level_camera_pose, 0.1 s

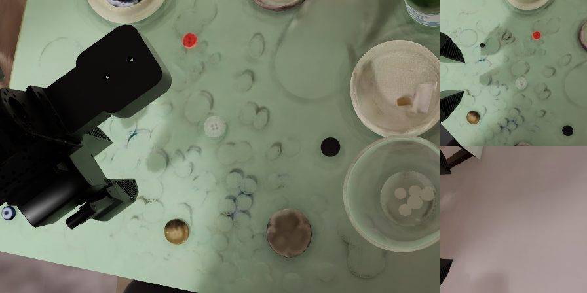R 233 692 243, -1 59 81, 100 -2 3, 94. L -306 800 78, 3 100 4, 54 2 -84, 36. Camera 859, -25 96 11, 97 25 0
R558673311499559581600498503094 L423700270503600504554502416036

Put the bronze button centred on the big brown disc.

L428703265500600500551500414033
